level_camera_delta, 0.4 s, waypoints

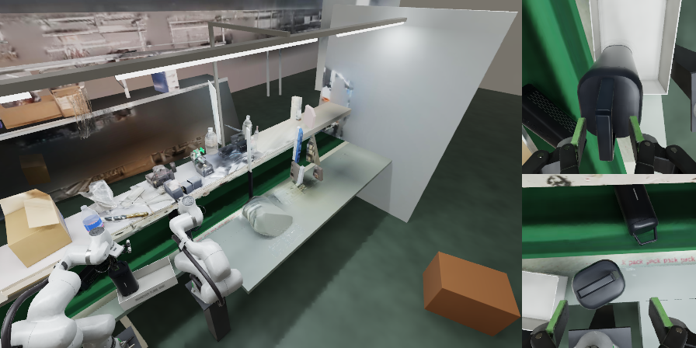R -518 1237 1127, -34 87 36, 73 0 68, 91. L -872 1323 854, -11 99 8, 52 13 -84, 52. Camera 1635, 0 60 80, 100 0 0

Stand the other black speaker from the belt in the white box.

L475466474505492489499
